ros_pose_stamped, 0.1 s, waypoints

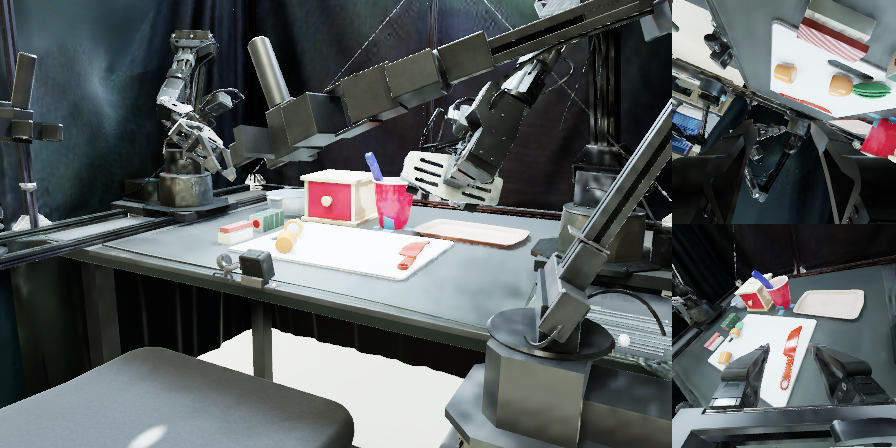R -112 -215 133, 78 54 -32, 46 -84 -30, 60. L -140 222 144, -12 -84 -52, 92 10 -38, 50. Camera -985 -524 287, 85 48 -22, 50 -87 0
right_pose: {position: {x: -0.1123, y: -0.2154, z: 0.1326}, orientation: {x: -0.804, y: -0.114, z: -0.522, w: 0.262}}
right_gripper: {position: 0.0596}
left_pose: {position: {x: -0.1400, y: 0.2218, z: 0.1439}, orientation: {x: 0.513, y: 0.706, z: -0.432, w: 0.229}}
left_gripper: {position: 0.0497}

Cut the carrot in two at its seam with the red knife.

right_pose: {position: {x: -0.1153, y: -0.2179, z: 0.1372}, orientation: {x: -0.804, y: -0.119, z: -0.520, w: 0.264}}
right_gripper: {position: 0.0610}
left_pose: {position: {x: -0.1396, y: 0.2213, z: 0.1439}, orientation: {x: 0.510, y: 0.709, z: -0.427, w: 0.233}}
left_gripper: {position: 0.0505}
